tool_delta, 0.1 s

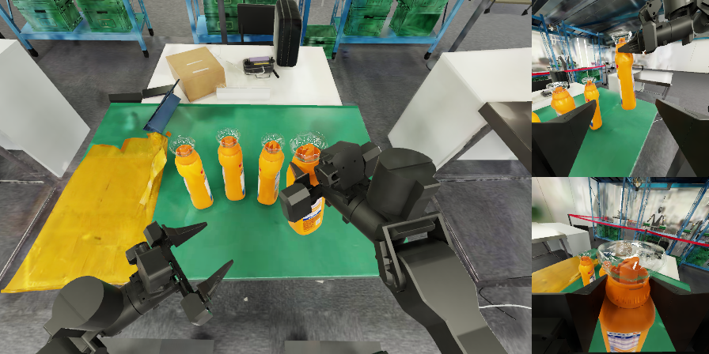R 87 346 277, -47 28 84, 85 -10 51, 50. L -81 435 145, 78 2 62, 62 -1 -78, 86. Camera 762, 3 82 57, 100 -3 0

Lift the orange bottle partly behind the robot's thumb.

R526501482500510508459 L500500500500500500499
